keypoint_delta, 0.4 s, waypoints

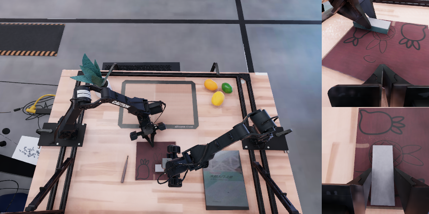R 28 972 151, -54 84 0, -1 0 100, 33. L -38 984 264, 29 56 -78, -94 3 -33, 0. Camera 1001, 0 90 43, 100 -1 0

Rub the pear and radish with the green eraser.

R505500501504501533505502467 L498506500499500501499500501
